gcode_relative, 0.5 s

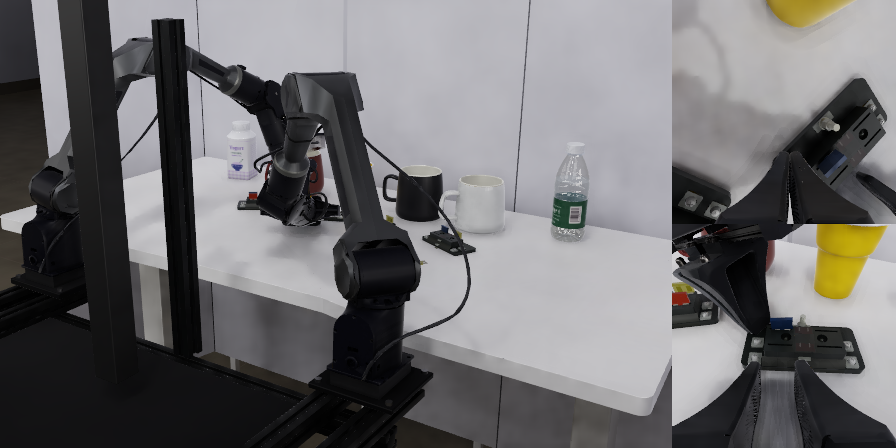R 386 80 20, 84 36 -40, 40 -92 3, 23. L 436 125 19, 7 -36 -93, -31 -89 32, 0. Camera -826 -796 500, 79 53 -32, 56 -83 0

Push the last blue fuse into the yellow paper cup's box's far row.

T1 G91 G1 X-27.9 Y-40.4 Z16.8 A-20.3 B6.2 C22.7 S22.8
T2 G91 G1 X7.0 Y-4.9 Z17.9 A-0.9 B-2.4 C0.5 S0.0
